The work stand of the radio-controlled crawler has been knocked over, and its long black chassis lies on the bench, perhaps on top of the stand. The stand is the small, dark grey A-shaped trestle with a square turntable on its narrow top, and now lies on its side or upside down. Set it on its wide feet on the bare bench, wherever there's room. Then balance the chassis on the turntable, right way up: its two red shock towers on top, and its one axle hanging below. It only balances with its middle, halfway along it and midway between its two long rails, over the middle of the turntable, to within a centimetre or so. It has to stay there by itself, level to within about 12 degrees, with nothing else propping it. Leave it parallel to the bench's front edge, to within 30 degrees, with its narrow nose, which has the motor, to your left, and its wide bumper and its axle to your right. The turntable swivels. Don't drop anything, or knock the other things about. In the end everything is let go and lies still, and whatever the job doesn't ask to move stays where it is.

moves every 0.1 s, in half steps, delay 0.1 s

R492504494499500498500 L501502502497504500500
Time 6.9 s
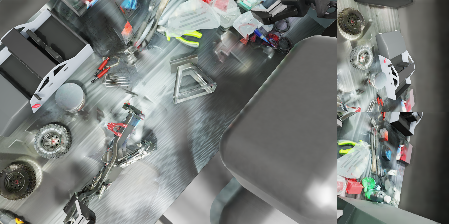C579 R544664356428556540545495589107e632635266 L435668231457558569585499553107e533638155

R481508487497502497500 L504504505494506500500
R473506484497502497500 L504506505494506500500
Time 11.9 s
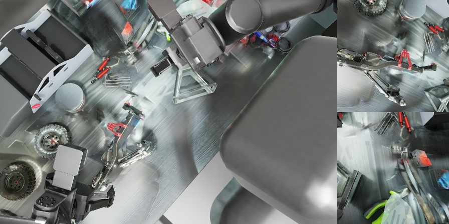C579 R497692324479596519579506561107e589640345 L449684246512594533596498472107e445596157

R510510512489514491500 L503516500484516500500
R513512515489514491500 L507514505486516499500
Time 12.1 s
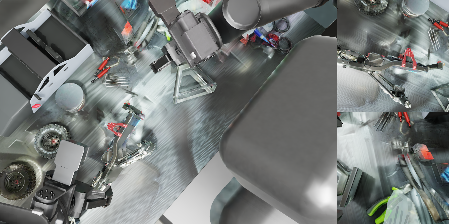C579 R498693325482597516582506557107e588639346 L449685246512595527595497468107e438584165

R510508515491512492500 L505512506489514499500
R510508512492512494500e496478520 L507510505490512498500
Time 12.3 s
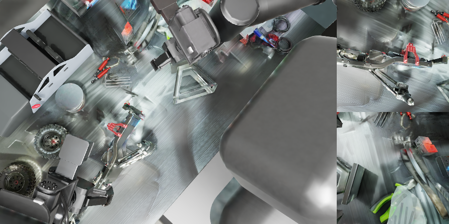C579 R499694326486598512585505553107e588638347 L449687247514597522593495463107e435579173

R508506512492512494500e493474522 L507510505490510498500
R508506512493510492500 L505508506492510499500
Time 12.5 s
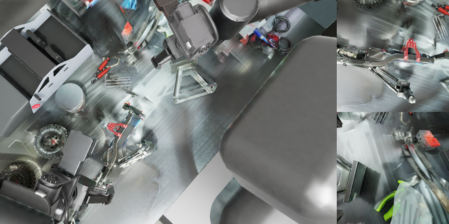C579 R500695327489599509587505549107e587636349 L450687247516597518591493459107e433577178

R506506510495510494500 L505508506493510498500
R508506509495508494500 L504508505493508498500
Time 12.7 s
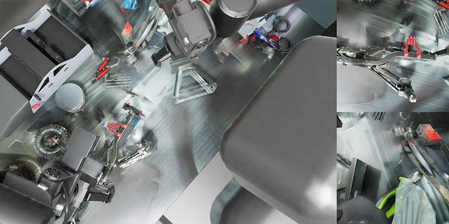C579 R501695328492599507589504546107e587635350 L451688248516598515590492456107e432576182

R507506508493508495500e494474518 L501506504494508500500
R505504506497506497500e493468522 L503504503496506498500
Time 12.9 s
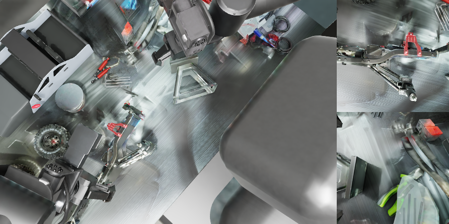C579 R501696328494600505590504543107e587634350 L451689248517598512588490454107e431575185

R505502512500504497500 L503504503496506498500
R505502506495506497500 L502506506494506500500
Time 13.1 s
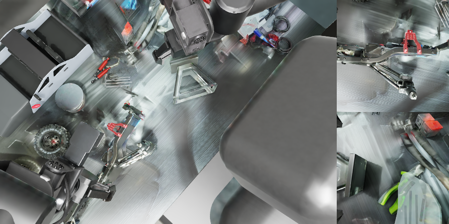C579 R502697329495600504591503541107e586631352 L451689249518598510587489452107e430575188

R508506509493508495500 L502506506494508500500
R506506510495508494500e493478514 L504506505494508500500
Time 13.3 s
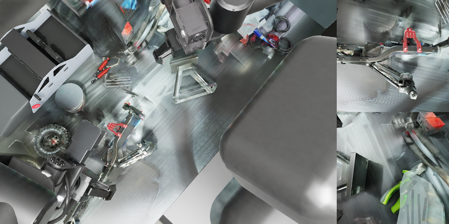C579 R503697329496600502592503540107e586630353 L452690249519598508586488450107e430574190

R507506508495508494500e492474518 L502506506494508500500
R505504512496508495500 L502506506494508500500
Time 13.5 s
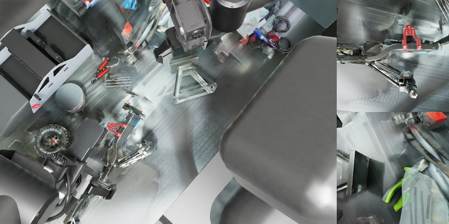C579 R503698329499600499593502537107e586629354 L452690249519598505584486448107e429574193

R506504510496508495500 L504506505494508500500
R505504509497506497500 L503506503494506500500
